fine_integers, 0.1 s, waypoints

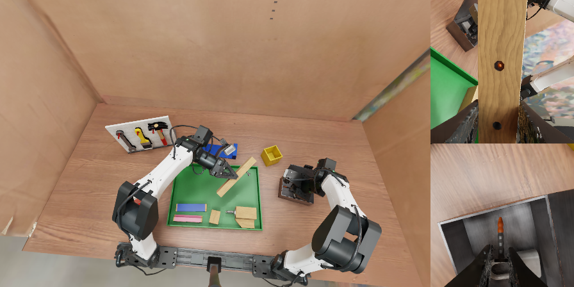R 316 -334 47, 15 23 -96, 90 -43 3, 13. L 298 -46 216, -28 -89 -35, -58 -13 80, 39. Camera 62 10 881, 48 3 -87, 8 -100 1
31563,-33442,4698,-25279,-16093,-3792,1339,29807,-4613,21597,17646,-7910,1531,3880

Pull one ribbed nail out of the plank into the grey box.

31014,-33475,3967,-25272,-15994,-3213,2942,29818,-4625,21593,17681,-7864,1613,0
